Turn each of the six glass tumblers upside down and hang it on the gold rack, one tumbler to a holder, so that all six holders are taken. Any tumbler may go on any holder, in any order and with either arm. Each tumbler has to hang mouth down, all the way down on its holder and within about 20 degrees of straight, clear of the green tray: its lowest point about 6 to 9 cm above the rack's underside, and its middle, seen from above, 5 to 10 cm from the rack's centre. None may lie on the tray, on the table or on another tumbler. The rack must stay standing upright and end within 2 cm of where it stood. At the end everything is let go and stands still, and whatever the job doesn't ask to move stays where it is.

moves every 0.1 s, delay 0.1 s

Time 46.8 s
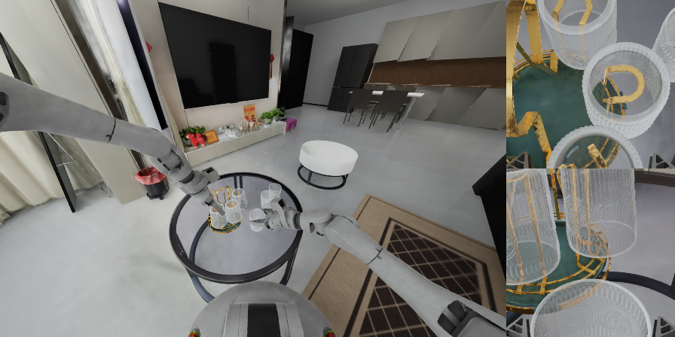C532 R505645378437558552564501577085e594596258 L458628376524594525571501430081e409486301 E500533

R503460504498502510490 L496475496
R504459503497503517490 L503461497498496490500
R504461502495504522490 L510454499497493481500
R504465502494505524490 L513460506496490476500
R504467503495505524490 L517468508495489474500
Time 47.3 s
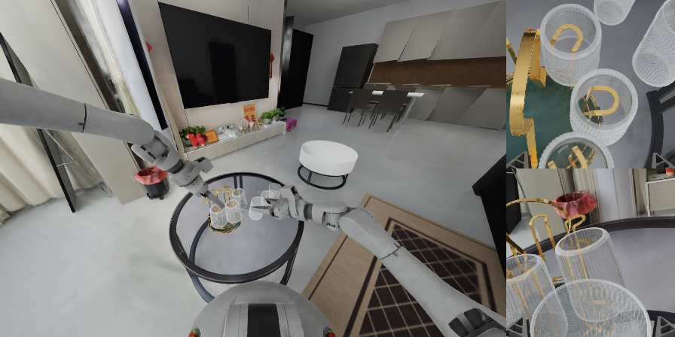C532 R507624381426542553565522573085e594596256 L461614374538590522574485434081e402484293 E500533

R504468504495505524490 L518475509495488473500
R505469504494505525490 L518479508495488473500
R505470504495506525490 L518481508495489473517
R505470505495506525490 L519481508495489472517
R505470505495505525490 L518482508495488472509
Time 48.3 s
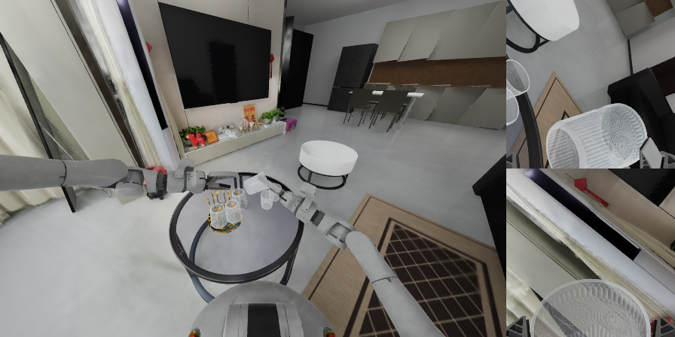C532 R513592386426484565529579554085e574603247 L481590381589526537538412471096e390507289 E500533

R507472505495505523490 L518488503494490475500e506521514
R507474505495505521490 L519489502495491477500
R506480504497504516490 L515491500496494482500
R505485503498503512490 L511497498496496488500
R505492502498502507490 L506499500498497494500
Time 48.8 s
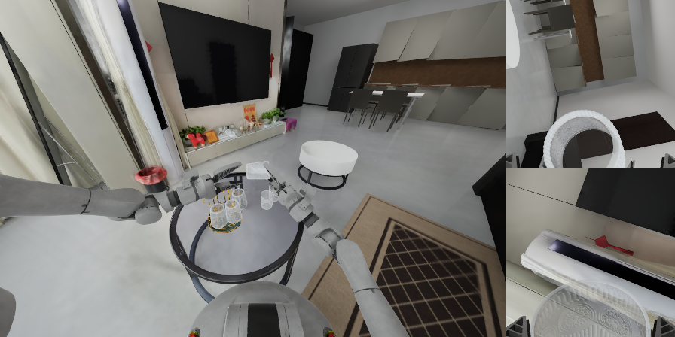C532 R515580388440465571503589546085e561604244 L489582383586494550504402482096e392517294 E500533

R503498501 L503501499
R503499501
R503499501
R503499501
R503499501
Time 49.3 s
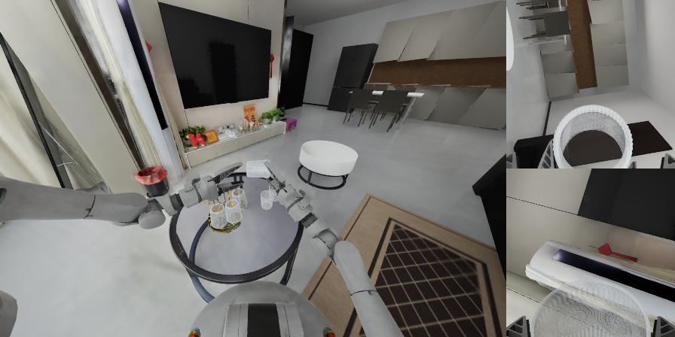C532 R515579388442463572500589545085e559603243 L490582383585492552501401483096e392519295 E500533

R502499501
hold
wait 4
L510497508
L519495515
L524498516
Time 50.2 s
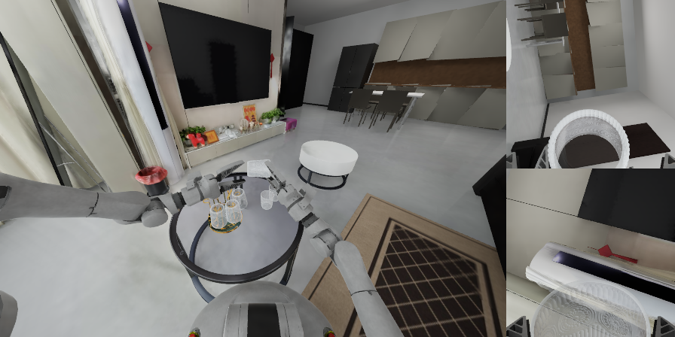C532 R516579388442463573499589545085e559603243 L493581385585491552500401483096e393519296 E500533

L524501515
L514502508500501502460
L504503502500501501460
L499502501500500501479
L499500500500500500486
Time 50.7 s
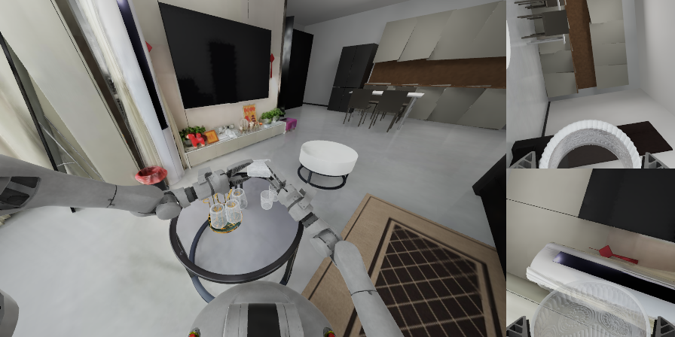C532 R516579388442463573499589545085e559603243 L500580390585492551501401483070e398518302 E500533

L499500500500500500486
L499500500500500500486
R500501500500500499529
R500501500500500499529
R500501500500500499522
R499501500500500500505
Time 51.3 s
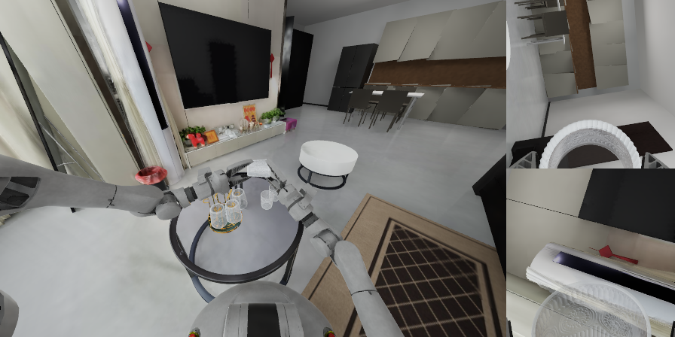C532 R516579388442463573500589545111e559603243 L500580390585492551501401483070e398518302 E500533

hold
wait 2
R511503494 L488501500501501503490
R522506489 L476501500502503505490
R523519491498501489500 L465499503507507513490
R518529496496503479500 L461500504511510520490
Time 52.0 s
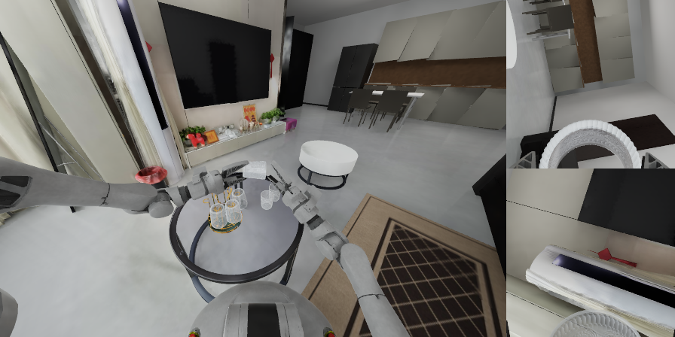C532 R522581386442465574503589545113e562604241 L494582389588497548507402481070e397516300 E500533

R509533502495504474500 L459498507512511522490
R500532505494504474500 L460498506512512522490
R498529507495504474500 L462499505512512523490
R497528507495504474500 L463499505512512523490
R495528507495504474500 L464498504512512522490
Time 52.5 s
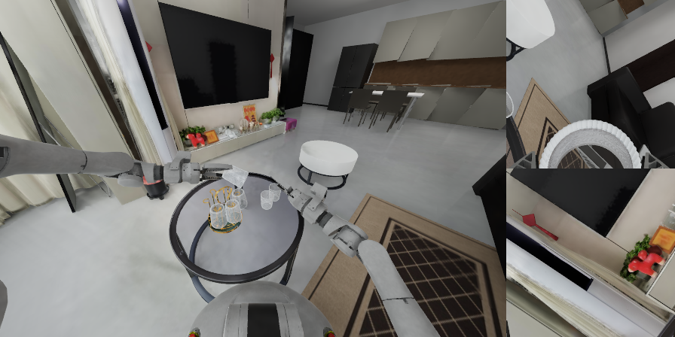C532 R526597390441500581546582534113e571603238 L473585390592526530537417458070e398505300 E500533

R495526508496504475500 L465500504512513523490
R496524509496504475500 L465501503513513523490
R497524509495504475500 L466501503513513523490e507481498
R497523510495504476500 L467501503513513523490
R498523510496504476500 L467501503513513523490
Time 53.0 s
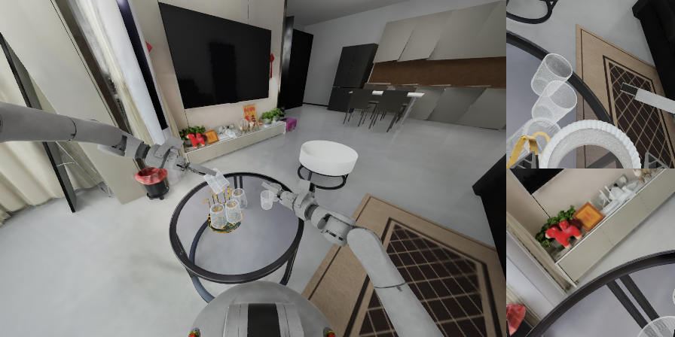C532 R525612394456532584581554522113e573603243 L454588389580558517553448433070e403495301 E500533

R498523511496504475500 L470504502514513523490
R498523511496504475500 L475506501514514523490
R499521511496503476500 L485511500513514522490
R499521511496503477500 L493514501512513521490
R499515510497503482500 L502513500509510515490
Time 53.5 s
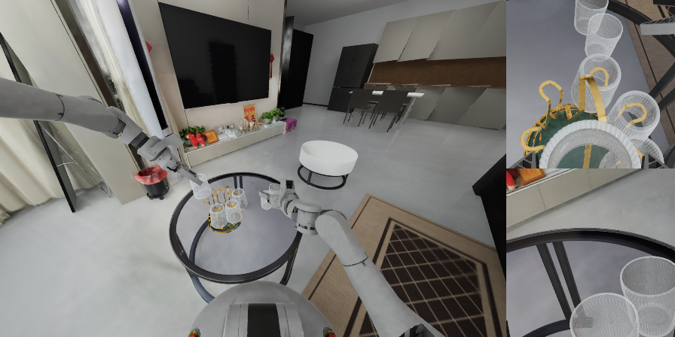C532 R524626399482553583598515512113e568603255 L439596389553583517549486414070e405486297 E500533

R498510507498502488500 L508510501506508510490e496496493
R499505504499501494500 L507506501503504505490e495501496
R499501501 L502505498
L499503498
hold
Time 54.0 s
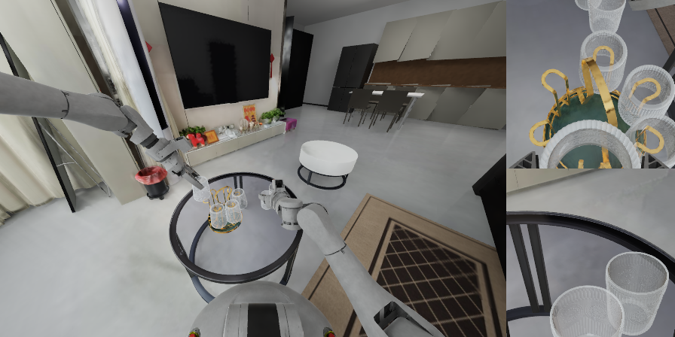C532 R524629401493557582600501509113e563602261 L440599389544588519543498410070e404483295 E500533

hold
hold
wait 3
R498509509 L503511502
R496517518 L505523503501501501490
R496522526 L506532501500501501490
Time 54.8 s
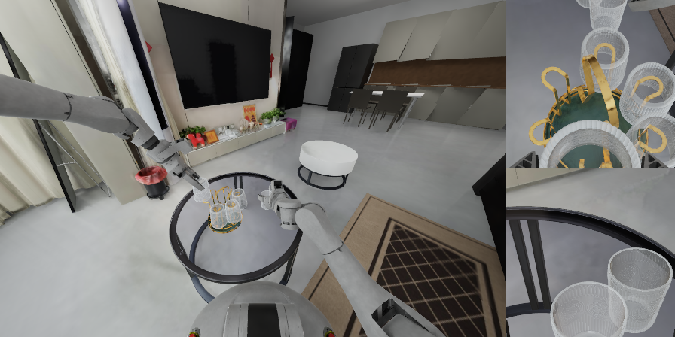C532 R523632403493558581600500509113e563602262 L441602390543588520543499410070e404485296 E500533

R496525531 L505536499
R497524528 L503537499498500501490
R498521523 L502537499
R498516516 L503533500500500501490
R499511512 L502529499
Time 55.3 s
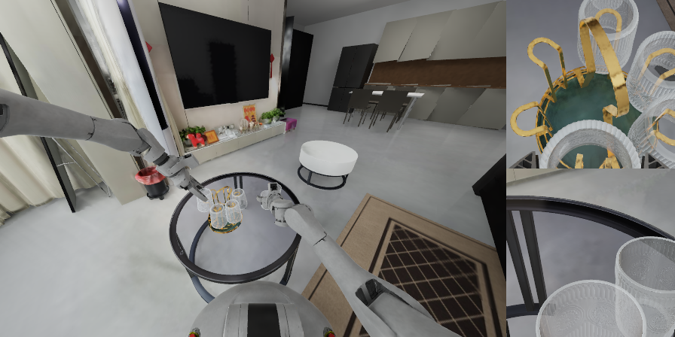C532 R522645415493558581600499509113e561599269 L441620390540590519543499410070e406492303 E500533

R499505507500500500460 L502521499
R499500504500500500460 L501516500
R499498502500500501476 L502508501501500500514
R499499501500500501484 L502502501501500500511
R499499500500500500484 L502500500500501500509
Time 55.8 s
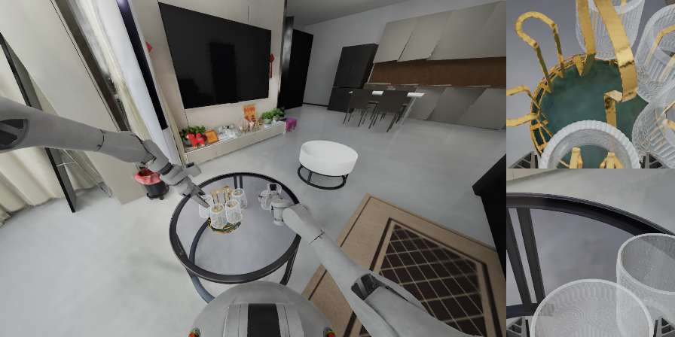C532 R521647417493558581600499509087e560599271 L442628389540590519543500410076e407497305 E500533

R500499500500500500484
hold
hold
R500491500
R500482500
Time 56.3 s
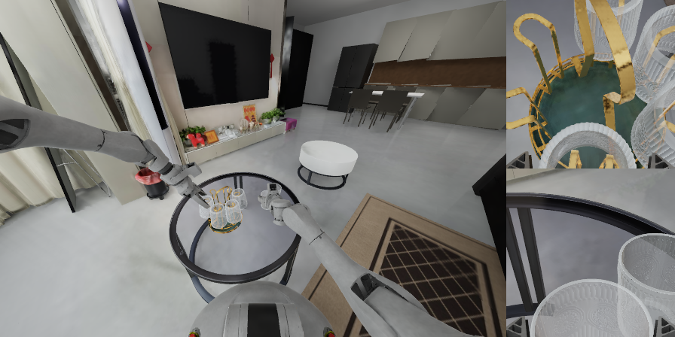C532 R521647417493558581600499509087e561599271 L442628389540590519542500409080e407496305 E500533

R499472499501500505490 L500486500
R498466496502499508490 L500473500
R497465489503497514490 L499452501
R495465485503495519490 L499438501
R497467483503496521490 L506433502497496495518e496476481
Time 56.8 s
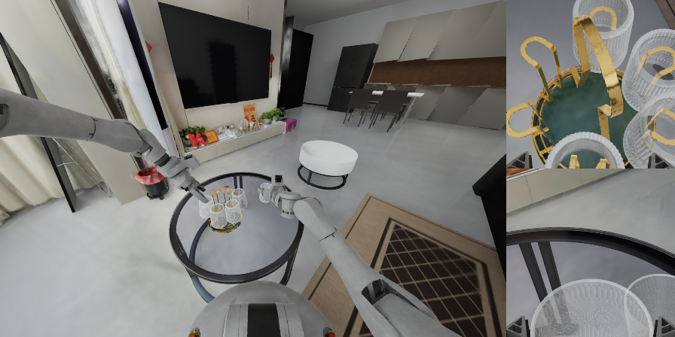C532 R520630415482553583598515512087e564600268 L442615389540590518542499409080e406491302 E500533

R497469482504496521490 L514436501494493489518e498485488
R496472482504496522490 L519457499489490482510
R497474482504496522490 L525472499487489478500
R497474482504496522490 L525489497485488478500
R497475483504496522490 L526494496484488477500
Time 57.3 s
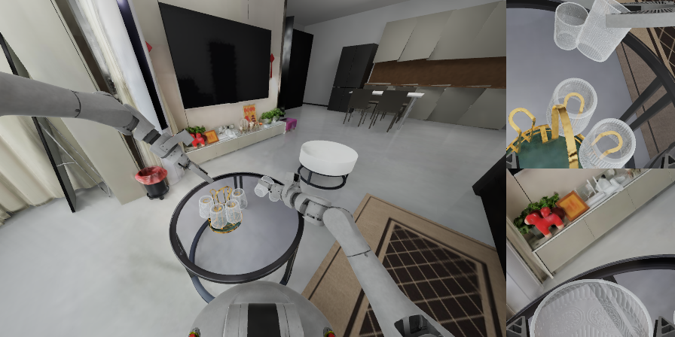C532 R519613407457535583584550522087e570602257 L453591389562577511549473417097e406488300 E500533

R497475483504496522490 L526497496484488477500
R497476484504496522490 L526499496484488477500
R498476484504496523490 L527498495483488477500
R499475484503497523490 L526498495483488477500
R499475485503497523490 L526497496484489477500
